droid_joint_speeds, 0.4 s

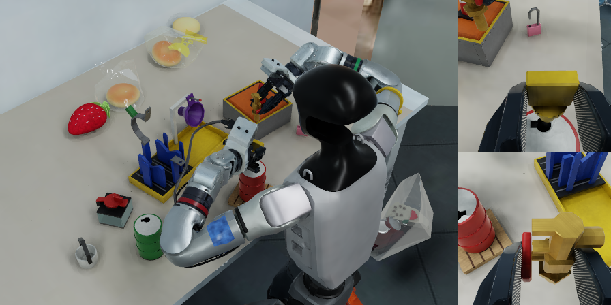R joints -62 -74 38 0 54 28 67, 306 -101 176, 13 84 -53, 99 -15 -1, 30. L joints -43 68 -27 -45 -79 38 -10, 214 -8 168, 19 -90 -39, -98 -22 1, 28. Camera -424 649 1089, 52 -47 -72, -67 -74 0

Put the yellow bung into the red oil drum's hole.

[0.00, 0.00, 0.00, 0.00, 0.00, 0.00, 0.00, 0.78, 0.04, -0.10, -0.16, 0.13, 0.33, -0.05, -0.25, 0.80]
